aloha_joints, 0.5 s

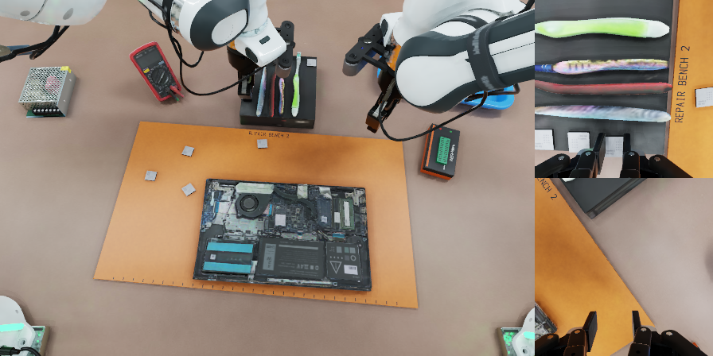R joints 43 11 -8 -133 3 145 -19, 423 -222 103, 0 1 -100, 79 -61 -1, 41. L joints -43 42 0 -89 3 132 48, 532 64 54, 2 2 -100, -100 5 -2, 22. Camera -8 8 709, 43 1 -90, 2 -100 0
[-0.755, 0.741, 0.007, -1.557, 0.058, 2.306, 0.843, 0.24, 0.750, 0.195, -0.135, -2.322, 0.060, 2.526, -0.331, 0.46]

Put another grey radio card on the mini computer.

[-0.731, 0.752, -0.012, -1.529, 0.033, 2.282, 0.879, 0.00, 0.751, 0.206, -0.136, -2.312, 0.053, 2.524, -0.329, 0.46]
